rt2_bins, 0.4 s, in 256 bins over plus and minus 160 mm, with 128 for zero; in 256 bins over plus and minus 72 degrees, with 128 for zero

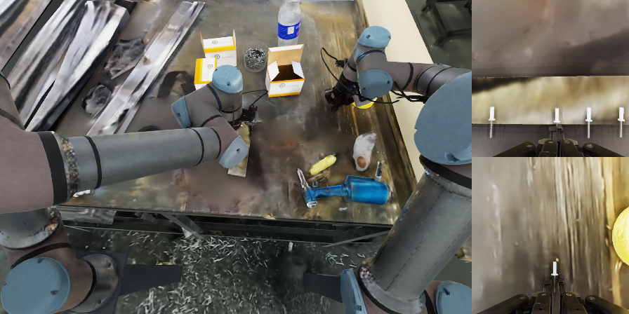R 657 -350 21, 0 1 -100, -10 -100 0, 10. L 485 56 31, 0 3 -100, -99 13 0, 1. Camera 65 -6 757, 43 5 -90, 5 -100 -3

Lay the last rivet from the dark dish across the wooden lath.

0 128 128 128 128 128 128 255 128 128 127 128 128 128 208
